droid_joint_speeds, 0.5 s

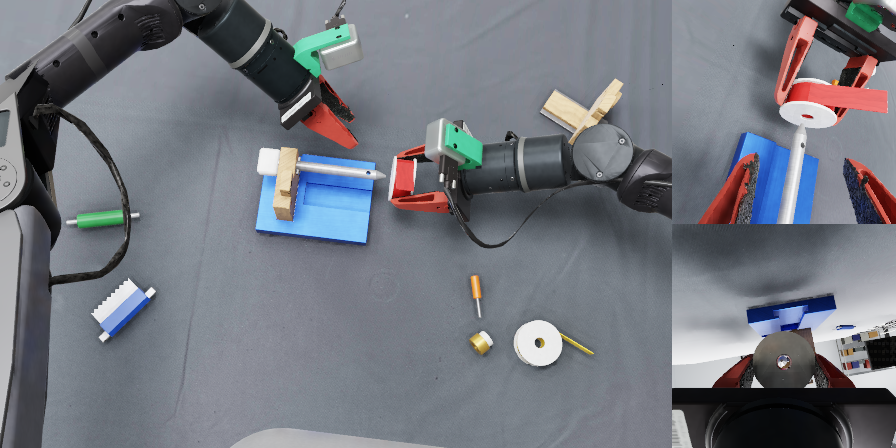R joints 13 153 -101 44 -37 -70, 461 -18 67, -5 89 -45, -98 3 17, 54. L joints -25 167 -132 -44 73 46, 501 60 123, -32 -71 -62, -80 -15 58, 46. Camera 206 41 921, 22 2 -97, 9 -100 0

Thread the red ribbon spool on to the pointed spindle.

[0.00, 0.03, -0.01, -0.02, 0.01, 0.02, 0.87, 0.00, 0.00, 0.00, 0.00, 0.00, 0.00, 0.53]
